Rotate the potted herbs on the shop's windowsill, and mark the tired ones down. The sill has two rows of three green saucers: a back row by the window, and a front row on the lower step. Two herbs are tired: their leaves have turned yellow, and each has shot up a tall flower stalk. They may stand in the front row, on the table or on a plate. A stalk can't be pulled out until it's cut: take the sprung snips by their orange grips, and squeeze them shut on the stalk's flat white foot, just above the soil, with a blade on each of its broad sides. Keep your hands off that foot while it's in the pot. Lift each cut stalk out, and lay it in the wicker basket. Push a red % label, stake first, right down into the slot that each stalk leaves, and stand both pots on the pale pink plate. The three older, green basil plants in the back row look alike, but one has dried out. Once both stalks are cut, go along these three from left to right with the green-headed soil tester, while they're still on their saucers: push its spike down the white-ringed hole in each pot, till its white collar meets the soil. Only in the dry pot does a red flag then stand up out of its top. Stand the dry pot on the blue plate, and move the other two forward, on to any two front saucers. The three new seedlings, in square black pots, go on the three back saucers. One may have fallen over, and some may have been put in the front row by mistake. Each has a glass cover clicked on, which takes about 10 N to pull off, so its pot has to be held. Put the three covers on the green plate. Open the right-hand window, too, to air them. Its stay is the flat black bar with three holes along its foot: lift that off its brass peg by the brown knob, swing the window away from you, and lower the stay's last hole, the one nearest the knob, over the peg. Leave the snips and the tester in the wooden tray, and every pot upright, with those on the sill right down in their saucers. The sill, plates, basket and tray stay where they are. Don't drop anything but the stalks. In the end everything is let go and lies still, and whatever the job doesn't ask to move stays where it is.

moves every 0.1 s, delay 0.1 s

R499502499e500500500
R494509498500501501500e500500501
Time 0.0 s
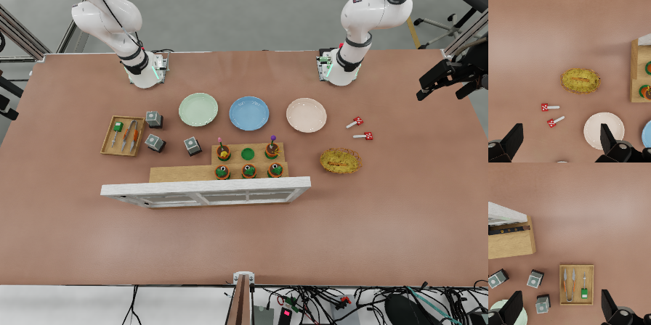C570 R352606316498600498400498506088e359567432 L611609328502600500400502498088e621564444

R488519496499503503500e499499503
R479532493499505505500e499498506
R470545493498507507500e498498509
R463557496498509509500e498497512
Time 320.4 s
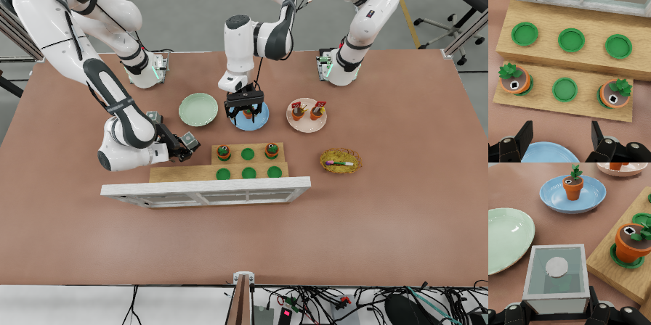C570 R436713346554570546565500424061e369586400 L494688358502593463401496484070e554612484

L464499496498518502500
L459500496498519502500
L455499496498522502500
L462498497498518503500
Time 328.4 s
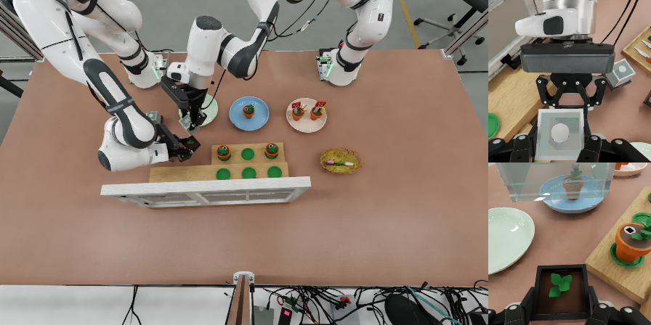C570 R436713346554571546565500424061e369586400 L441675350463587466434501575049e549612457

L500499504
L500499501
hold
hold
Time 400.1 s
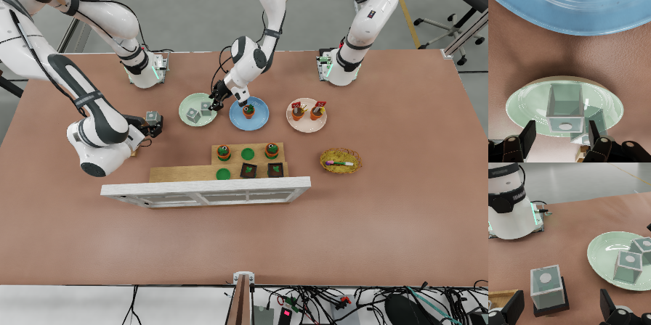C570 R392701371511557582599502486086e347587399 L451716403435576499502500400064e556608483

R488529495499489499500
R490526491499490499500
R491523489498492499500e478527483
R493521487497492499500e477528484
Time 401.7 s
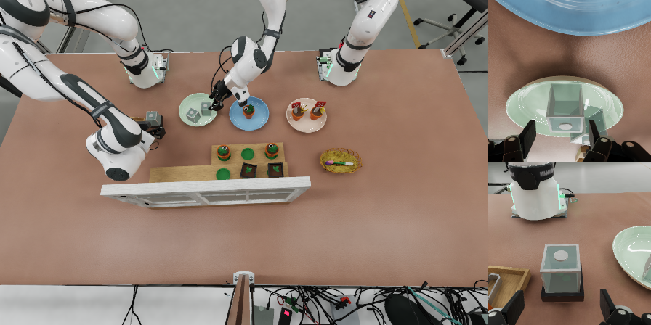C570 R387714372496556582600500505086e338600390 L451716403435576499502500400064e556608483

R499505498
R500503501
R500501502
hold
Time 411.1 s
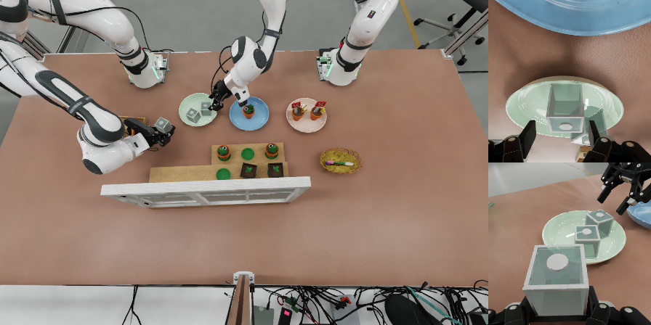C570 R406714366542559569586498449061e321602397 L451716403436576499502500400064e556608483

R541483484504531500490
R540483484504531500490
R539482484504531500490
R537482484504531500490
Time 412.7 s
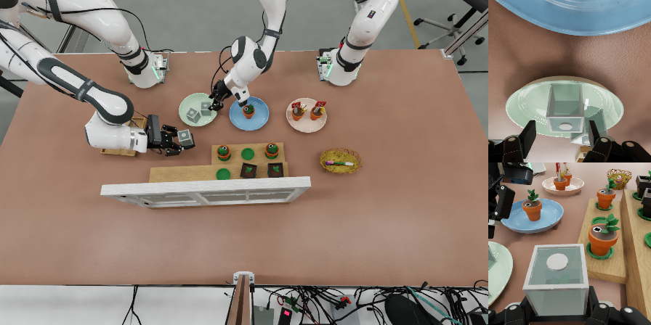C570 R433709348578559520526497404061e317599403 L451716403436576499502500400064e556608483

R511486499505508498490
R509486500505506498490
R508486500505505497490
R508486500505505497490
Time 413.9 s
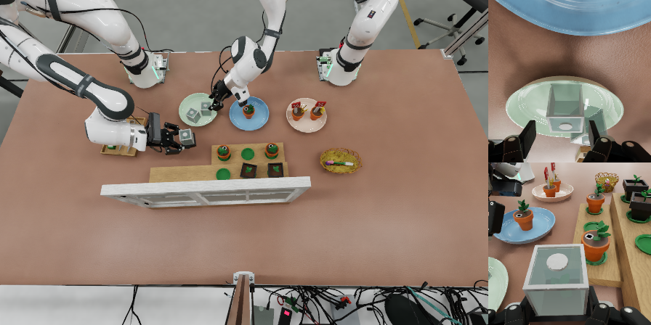C570 R436706348580557516519500402061e316598404 L451716403435576499502500400064e556608483

R502499499
R502499499
hold
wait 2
R500500498
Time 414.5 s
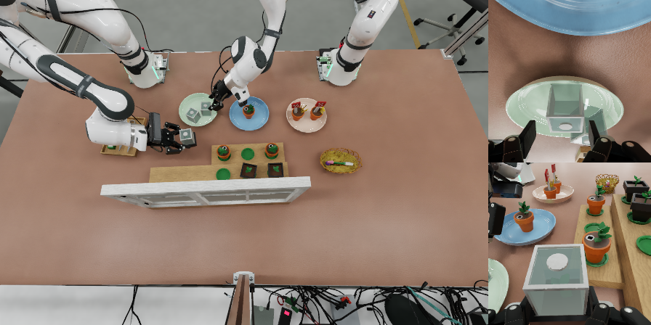C570 R436706348581557516519501402061e316599404 L451716403435576499502500400064e556608483

R500500498
R500500498
R500500498
hold
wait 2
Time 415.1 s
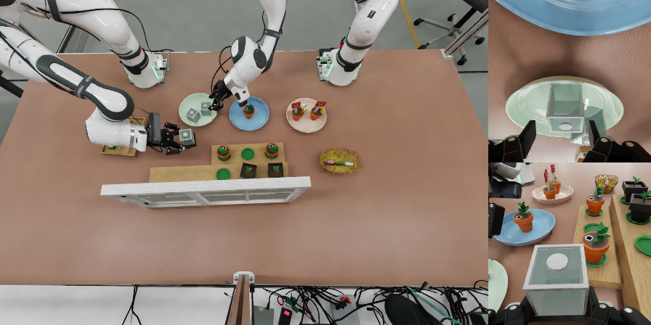C570 R436705348581557516519501402061e316599404 L451716403435576499502500400064e556608483

hold
hold
L497479487500498497500
L494459475500496494500
L491444461501495492500
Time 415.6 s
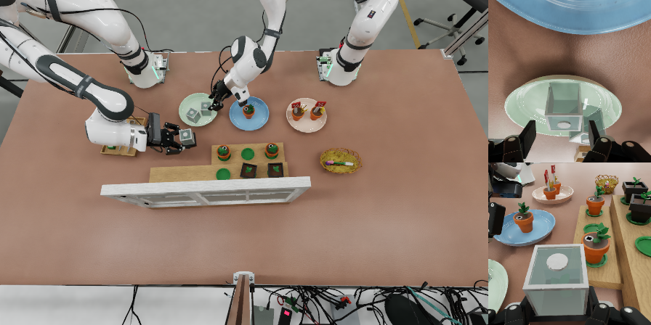C570 R436705348581556516519501402061e316599404 L451714401437577498503500400064e556608483

L487436454501495492500
L487442448503496492505
L487450442504496491505
L488465442505496492507
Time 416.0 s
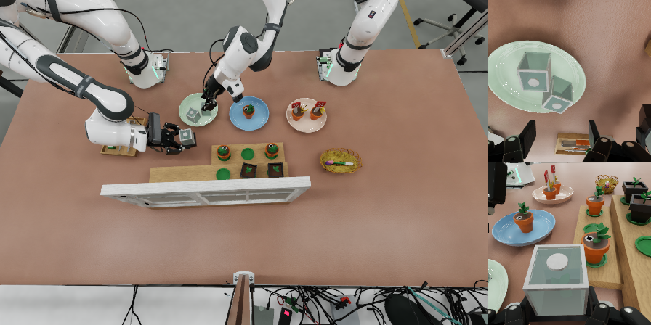C570 R436705348581556516519501402061e316599404 L447696388443582492510498401066e556606479

L489476443504497492500
L490486446503497492500
L493494459501498493500
L492498458500498493500
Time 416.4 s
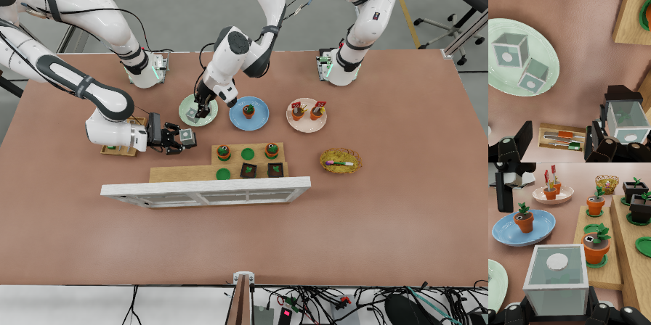C570 R436705348581556516519501402061e316599404 L444686373447585494514501401071e552607467

L492500456500498492500
L491498450501497491500
L494497454501498492500
L495497456500498493500
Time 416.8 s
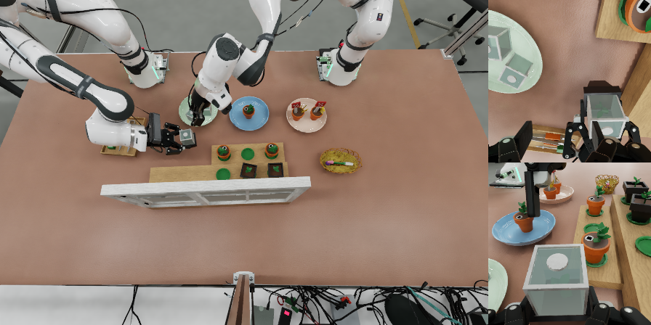C570 R436706348581556516519500402061e316599404 L440686363452588493516501401071e549613459

L496497459500498494500
L495501464500498495500
L494505468500498496500
L494511474500499496500
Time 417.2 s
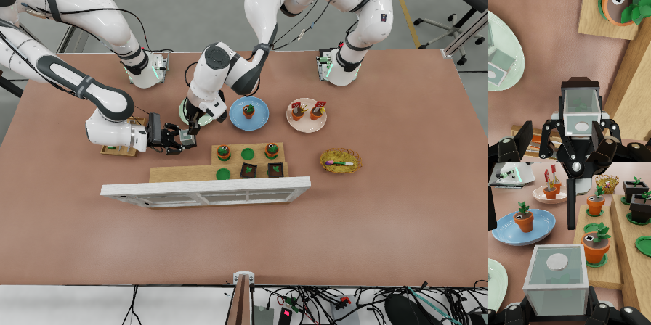C570 R436706348581556516519500402061e316599404 L438687354456589492519500402071e546619449

L494513479
L496512483
L497508485
R502497500 L499506486
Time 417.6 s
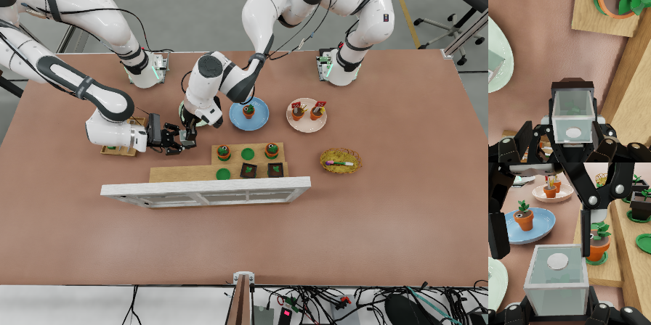C570 R435707348581557516519501402061e316599404 L434693352458590491519499402071e545625444

R504494500 L501506486
R504494500 L501508486
R504494500 L502511487
R504494500 L501513488
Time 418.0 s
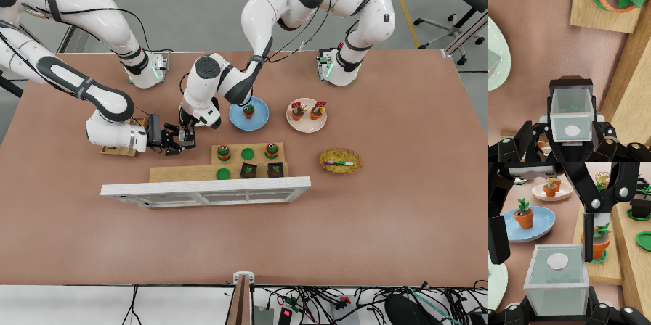C570 R435707348580557516519501402061e316599404 L433693351458590491519499402071e545626442

R505493501 L501515488
R505493501 L501515489
R506492502 L502514489
R507492502 L503513490
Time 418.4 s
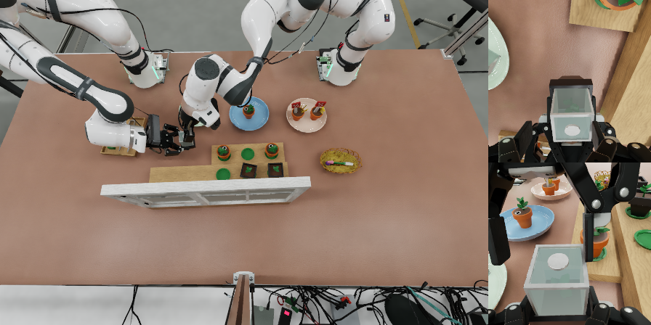C570 R434708347580557516518501402061e316599404 L432694350458590491519499402071e545627441

R507491502 L503513490
R507491503 L503513490
R507491503 L503513490
R507491503 L503513490
R507491503 L503513490
R507491503 L504512490502500499463
R507491503 L504512490502500499463
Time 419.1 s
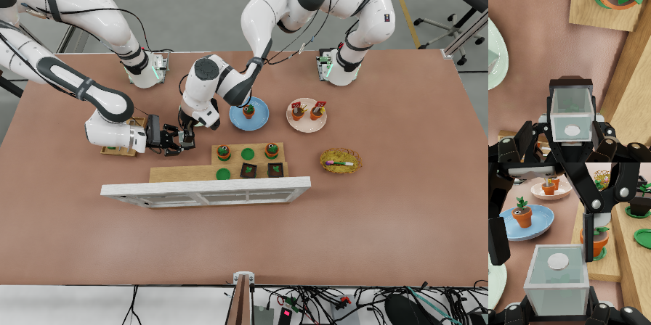C570 R434708347580558515518501402061e316599404 L432694350458590491519499402071e545627441

R507491503 L504512490502500499463
R509489501 L502514494502500499478
R510487501 L502514497502500499493e501504491
R510487503 L500500500500500500500
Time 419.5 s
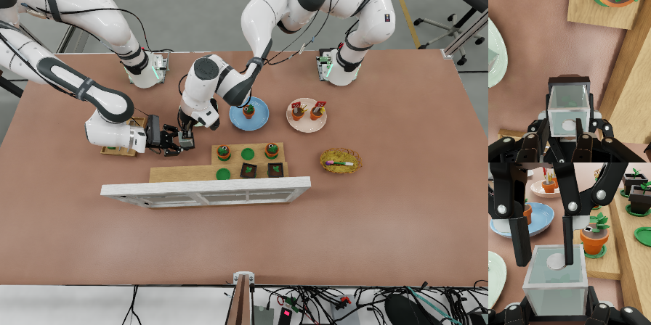C570 R434709347580558515519500402061e316600404 L432693350458590490518498402035e545627440

R510487502 L500500500
R509487501 L501500500
R508489501 L503500500
R507489500 L504500499
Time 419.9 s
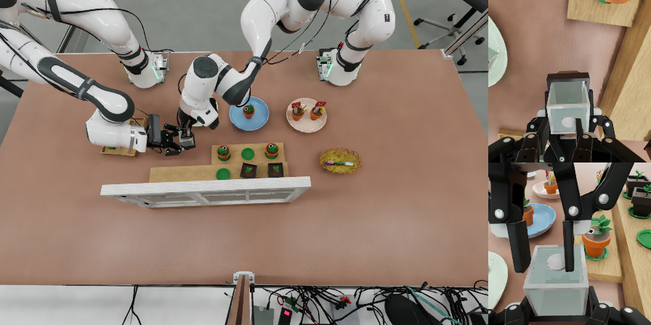C570 R434708348580558516520500402061e316599403 L431693350457590489518497402035e545628441

R507490500 L505499499
R506490500 L506499499
R506490500 L506498499
R506490500 L507497499
R506490500 L507497498
R505491500 L508497498
R503493499 L509497498
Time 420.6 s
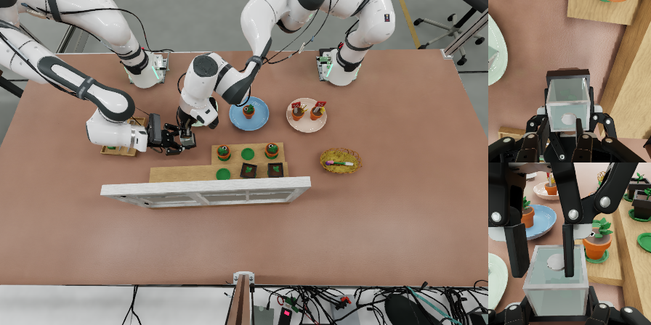C570 R435707348580558516521499402061e316599403 L431692350457590489518497402035e545627441

R502494499 L509498498
R501495499 L510498497
R500496499 L511499497
R499497499 L511500497
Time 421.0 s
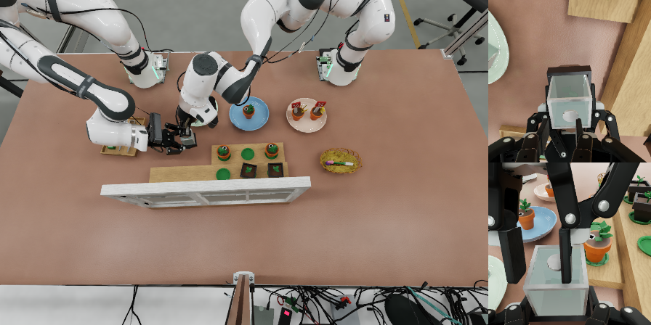C570 R436706348580557517521499402061e316599403 L430691350456589489518497402035e545627441

R499497499 L511500496
R498498499 L511501496
R498498499 L512501497
R499499499 L512502497
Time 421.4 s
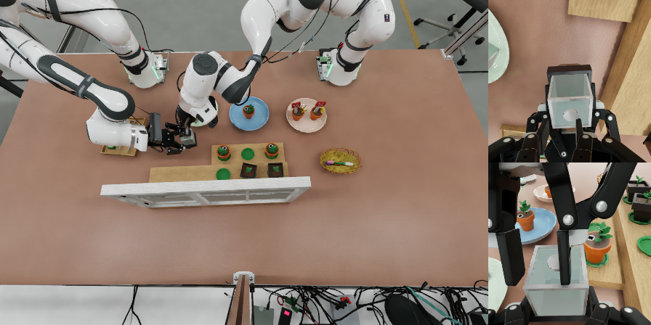C570 R436706348580557517520500402061e316599404 L430690350456589489518497402035e545627441

R499500499 L512502497
R499500499 L512503497
L512503497
L512498497502500498500
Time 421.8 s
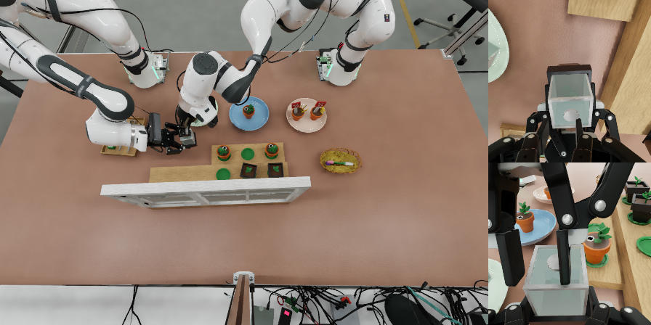C570 R436705348581557517519501402061e316599404 L430690350456589489518497402035e545627441

L512494497502500498500
L515493496503499497510
R499502500 L519492496503499497510
R499503500 L523493495504499496523
R498504501 L527494492504498496514
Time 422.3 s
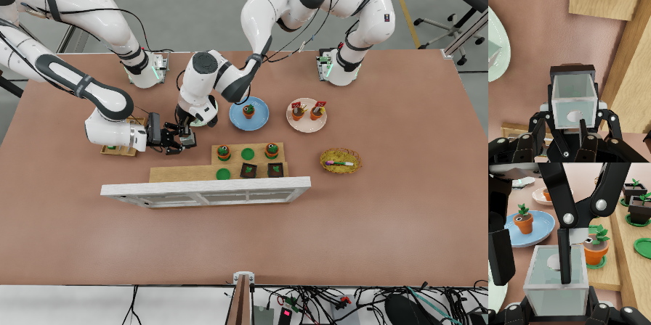C570 R436704347581556516519501402061e316599404 L430689351456589489518497402044e545626441

R498505501 L528494491504498496512
R498505502 L528492489504498497515
R498505502 L529492490504498497513
R499505502 L529491490503499497513
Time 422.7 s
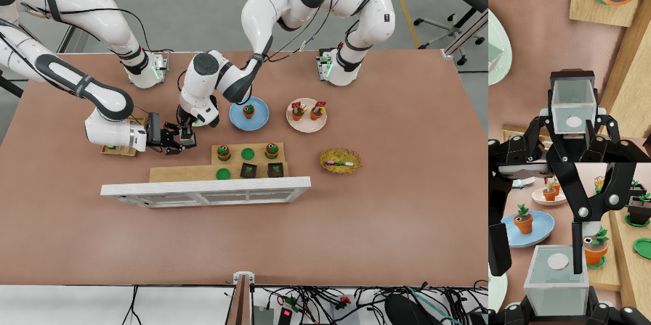C570 R436704347581556516519500402061e316599404 L432690350457590491519499402063e545626441

R499505502 L527489490503499497510
R499505502 L526486492503500498508
R499505502 L522483493502500499508
R499505502 L520482493
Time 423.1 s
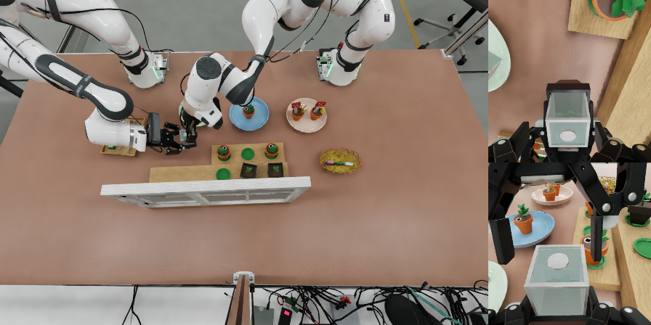C570 R436704347581556516519501402061e315599404 L435692349459591492520500402078e546625441

R499504502 L518481494
R500503502 L517482494
R501502502 L516482493
R501502502 L516483493
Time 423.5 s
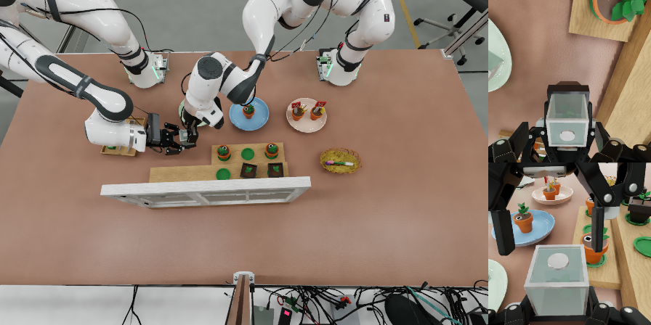C570 R436705347581556516519500402061e315599404 L436692349459591492521500402078e546624442

R501502502 L513484495
L509487498
L503492501
L499498502
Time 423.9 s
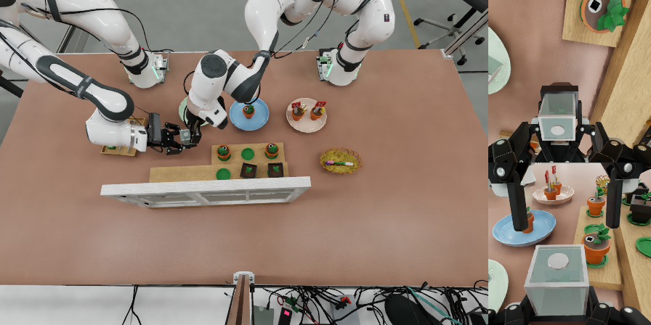C570 R436705348581556516519501402061e316599404 L441687347460591492520501402078e547621442

L497503502
L497504501
L498503499
L498501497
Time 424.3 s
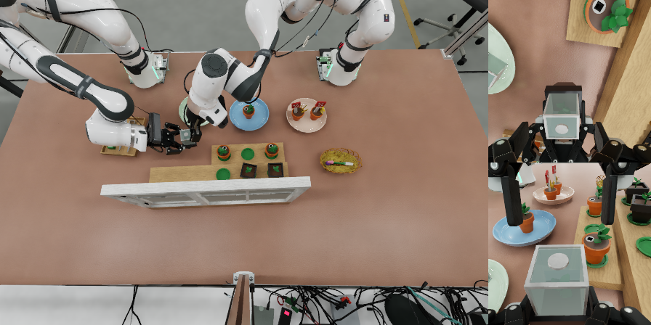C570 R436705348581556516519501402061e316599404 L440687349460591494520502402078e547620442

L499500496
L499500496
L499500496
L499500496
L499500497
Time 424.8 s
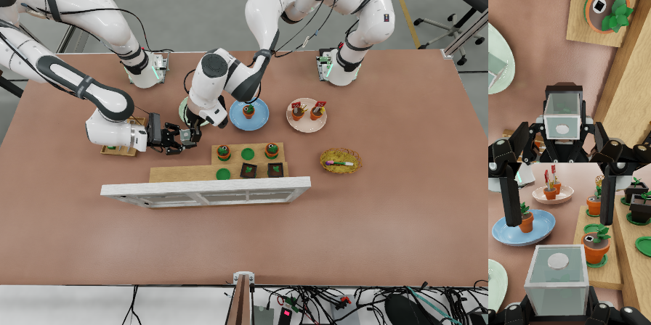C570 R436706348581556516519500402061e316599404 L440687349460591494520502402078e547620442

L499501497
L499501498
L499501498
L499501498
L499501498
L499501498
L499501498
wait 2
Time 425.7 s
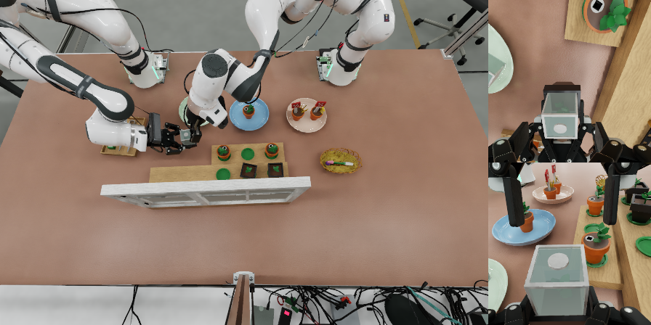C570 R436706348581556516519500402061e316599404 L440687348459591493520501402078e547620442

hold
hold
hold
hold
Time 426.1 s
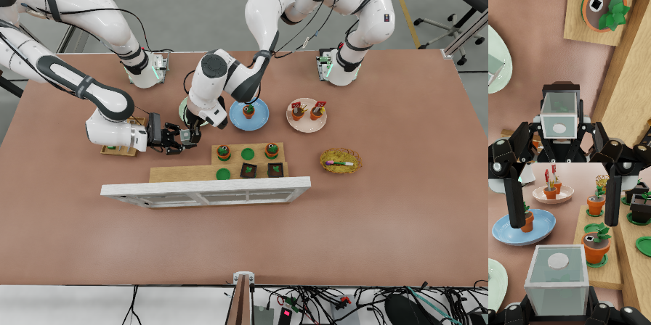C570 R436706348581556516519500402061e316599404 L440687348460591493520501402078e547620442

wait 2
L499502501
L497504502
L495505502
L494506502
